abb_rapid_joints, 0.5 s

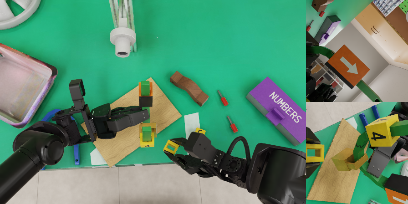R joints -29 -60 63 -128 -54 35 -5, 370 -57 108, 40 66 -63, 86 -52 1, 30. L joints -39 38 -71 -72 91 8 -55, 460 18 161, 15 -98 13, -69 -1 72, 12. Camera 207 4 978, 33 -1 -94, -4 -100 0
T_ROB_R: MoveAbsJ [-29.4,-59.8,63.3,-128.3,-54.2,34.8,-4.7], vmax, fine, tool0;
T_ROB_R: g_MoveTo 29.9;
T_ROB_L: MoveAbsJ [-38.7,38.2,-71.4,-72.5,91.3,7.6,-55.3], vmax, fine, tool0;
T_ROB_L: g_MoveTo 12.1;

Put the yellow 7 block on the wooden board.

T_ROB_R: MoveAbsJ [-25.6,-55.3,66.3,-117.8,-48.1,28.1,-3.6], vmax, fine, tool0;
T_ROB_R: g_MoveTo 16.0;
T_ROB_L: g_MoveTo 0.0;
